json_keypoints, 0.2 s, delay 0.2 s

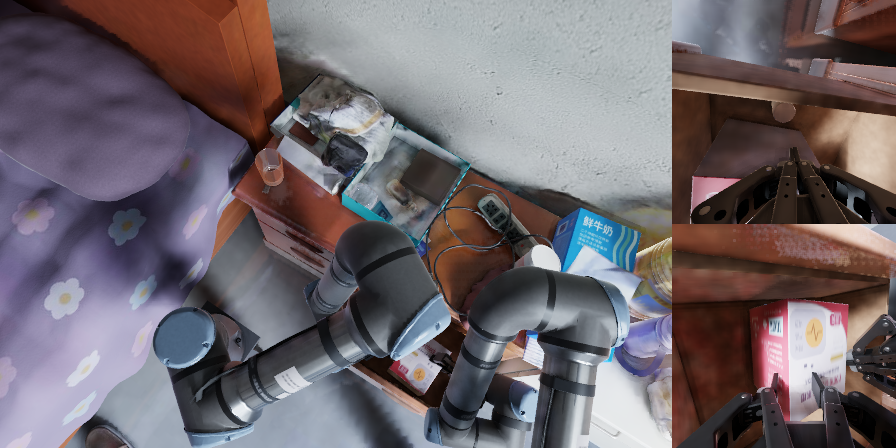R 299 -193 -233, 5 53 -84, 8 84 54, 43. L 308 -79 -252, 24 -25 -94, 96 22 18, 0. Camera 65 1 1072, 31 20 -93, 54 -84 0
{"right": {"points": [293.2, -257.3, -131.8, 296.2, -219.9, -250.1, 301.1, -166.6, -216.2]}, "left": {"points": [280.1, -48.3, -139.0, 318.0, -76.5, -249.8, 298.6, -81.1, -253.4]}}

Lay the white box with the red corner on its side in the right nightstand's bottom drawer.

{"right": {"points": [293.2, -256.7, -132.9, 296.7, -215.2, -248.8, 300.8, -169.3, -219.2]}, "left": {"points": [280.7, -49.2, -140.1, 318.8, -78.0, -250.7, 299.6, -82.5, -254.3]}}
